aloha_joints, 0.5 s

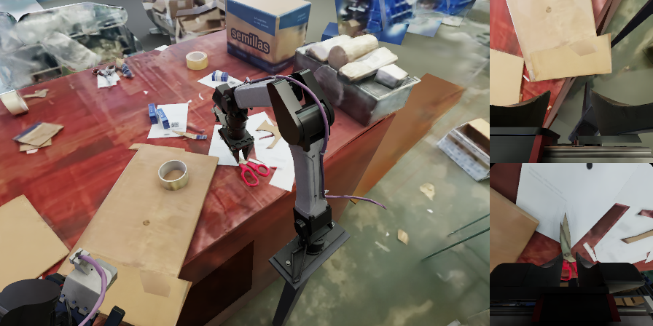R joints -5 109 77 -48 1 3, 351 -367 38, 17 -4 -98, -15 -99 1, 27. L joints -61 49 45 -48 -9 9, 132 158 145, 43 -46 -77, -87 -45 -22, 86. Camera -132 6 697, 51 -42 -75, -63 -77 0
[-1.069, 0.848, 0.781, -0.835, -0.157, 0.162, 0.99, -0.095, 1.898, 1.344, -0.840, 0.023, 0.049, 0.31]

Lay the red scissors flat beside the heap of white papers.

[-1.069, 0.848, 0.781, -0.835, -0.157, 0.162, 1.00, -0.094, 1.918, 1.297, -0.788, 0.014, 0.038, 0.00]
